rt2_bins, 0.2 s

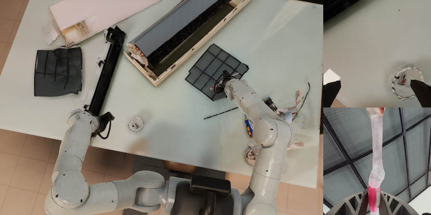R 635 -114 67, 54 4 -84, 67 59 45, 11. L 243 467 159, 21 -15 -97, 76 -60 26, 79. Camera 87 158 1306, 25 5 -97, 18 -98 0

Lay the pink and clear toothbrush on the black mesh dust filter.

0 144 126 114 128 124 144 255 128 128 128 128 128 128 0
